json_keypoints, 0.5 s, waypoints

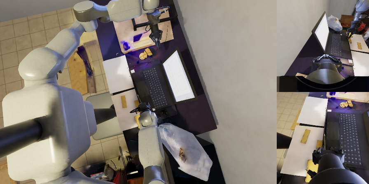R 382 18 45, -1 35 -94, 98 19 6, 21. L 590 370 191, 17 -62 -76, -97 -26 0, 5. Camera 345 -11 989, 3 13 -99, 97 -24 0
{"right": {"points": [383.2, -24.2, 157.2, 362.0, 13.9, 43.6, 401.8, 21.4, 46.0]}, "left": {"points": [570.1, 444.4, 282.9, 578.1, 366.2, 191.4, 602.7, 372.8, 191.5]}}

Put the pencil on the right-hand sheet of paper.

{"right": {"points": [382.7, -24.6, 156.3, 370.8, 15.3, 43.3, 390.4, 19.0, 44.3]}, "left": {"points": [570.1, 444.6, 282.9, 578.6, 366.4, 191.5, 602.4, 372.7, 191.6]}}
